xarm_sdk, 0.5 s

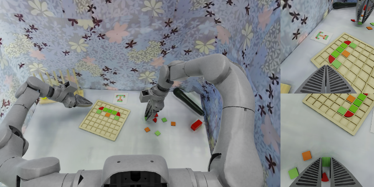R 524 -70 35, -7 26 -96, 97 23 0, 21. L 605 262 53, 25 -65 -72, -94 -35 -1, 0. Camera -136 0 998, 66 -2 -75, -2 -100 2
right.set_servo_cartesian([523.7, -70.1, 35.2, -179.8, -15.6, 103.2])
right.set_gripper_position(149)
left.set_servo_cartesian([604.8, 262.2, 52.6, -179.5, -44.1, -69.9])
left.set_gripper_position(0)

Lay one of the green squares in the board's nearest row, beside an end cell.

right.set_servo_cartesian([525.6, -69.2, 44.1, -180.0, -15.8, 102.8])
right.set_gripper_position(98)
left.set_servo_cartesian([604.9, 262.4, 52.7, -179.6, -44.1, -69.8])
